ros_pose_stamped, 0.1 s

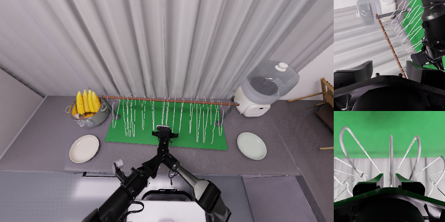R 469 -1 151, 88 -8 -47, 9 100 0, 21. L 218 31 421, 74 -59 -32, -9 39 -92, 60. Camera 150 -9 865, 53 0 -85, 0 -100 0
right_pose: {position: {x: 0.4692, y: -0.0015, z: 0.1506}, orientation: {x: 0.042, y: 0.856, z: -0.023, w: 0.516}}
right_gripper: {position: 0.0209}
left_pose: {position: {x: 0.2184, y: 0.0313, z: 0.4210}, orientation: {x: -0.258, y: 0.772, z: -0.487, w: 0.318}}
left_gripper: {position: 0.0596}

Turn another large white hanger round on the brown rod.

right_pose: {position: {x: 0.4696, y: -0.0009, z: 0.1541}, orientation: {x: 0.041, y: 0.854, z: -0.019, w: 0.519}}
right_gripper: {position: 0.0211}
left_pose: {position: {x: 0.2184, y: 0.0315, z: 0.4207}, orientation: {x: -0.259, y: 0.771, z: -0.487, w: 0.318}}
left_gripper: {position: 0.0604}
